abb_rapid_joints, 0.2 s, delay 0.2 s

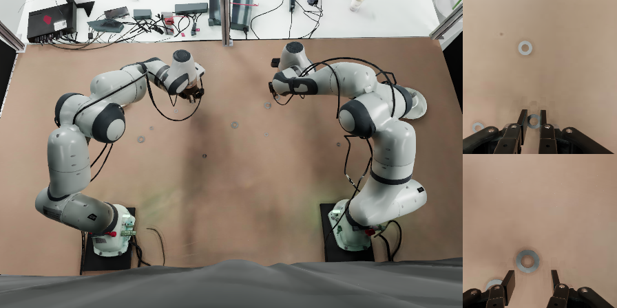R joints 18 39 6 -99 -5 138 25, 613 -263 47, -1 0 -100, 2 -100 0, 48. L joints -20 41 -12 -96 13 136 -40, 590 187 48, 1 2 -100, 3 -100 -1, 18. Camera -143 -3 1309, 33 0 -95, -2 -100 -1
T_ROB_R: MoveAbsJ [18.0,38.8,5.9,-99.0,-5.1,137.8,24.9], vmax, fine, tool0;
T_ROB_R: g_MoveTo 47.9;
T_ROB_L: MoveAbsJ [-20.5,40.9,-11.5,-95.7,13.1,136.0,-40.1], vmax, fine, tool0;
T_ROB_L: g_MoveTo 18.4;

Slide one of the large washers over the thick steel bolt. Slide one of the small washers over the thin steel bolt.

T_ROB_R: MoveAbsJ [18.8,41.2,5.5,-96.4,-5.3,137.8,26.2], vmax, fine, tool0;
T_ROB_R: g_MoveTo 48.3;
T_ROB_L: g_MoveTo 0.0;
